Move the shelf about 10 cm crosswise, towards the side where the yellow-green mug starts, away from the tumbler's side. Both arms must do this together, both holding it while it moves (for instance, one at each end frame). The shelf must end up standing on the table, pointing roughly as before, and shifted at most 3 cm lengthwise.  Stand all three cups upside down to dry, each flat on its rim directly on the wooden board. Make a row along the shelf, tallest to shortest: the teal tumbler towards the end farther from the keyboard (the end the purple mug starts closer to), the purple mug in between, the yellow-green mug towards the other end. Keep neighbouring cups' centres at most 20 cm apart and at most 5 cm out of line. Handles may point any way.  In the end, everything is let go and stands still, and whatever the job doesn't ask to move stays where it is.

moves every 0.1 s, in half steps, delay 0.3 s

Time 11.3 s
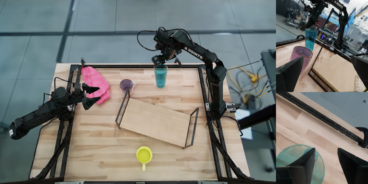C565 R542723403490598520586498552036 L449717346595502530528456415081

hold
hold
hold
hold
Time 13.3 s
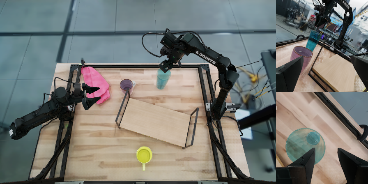C565 R548713388485598516569498573036 L449717346595502530528456415081

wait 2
R498518502
R496536504
R494556504
R494564504
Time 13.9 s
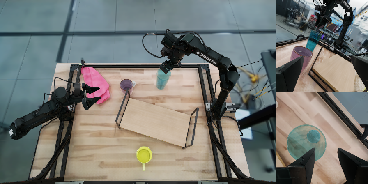C565 R548713388485597517569498572036 L449717346595502530528456415081

R494554504
R496540504
R498524502
R500516502
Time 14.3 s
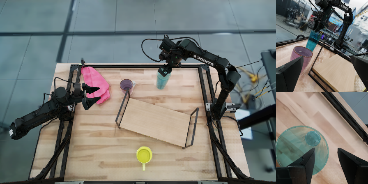C565 R547724389485597517569498572036 L449717346595502530528456415081

R500506500500500500464
R500502500500500500464
R500500500500500500477
R500500500500500500494
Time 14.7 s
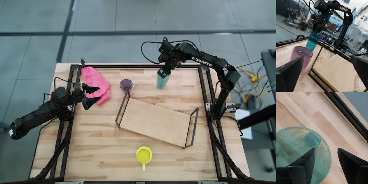C565 R547728389485597517569498572030 L449717346595502530528456415081

R500500500500500500494
R500502500500500500494
hold
hold
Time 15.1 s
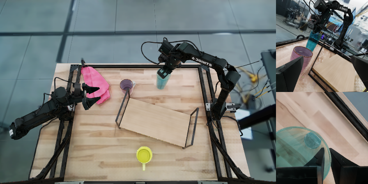C565 R546728389485597516569499572007 L449717346595502530528456415081

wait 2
R500492500 L504482500490500494500
R498484498 L510464500478500491500
R496458494 L524426503457500480500
R494436490 L538400506443500473500
R477410479507500516495 L556376510430500463500
R465398472513500529495 L569372513426500459500
R444398460523502557495 L573376513430502457500
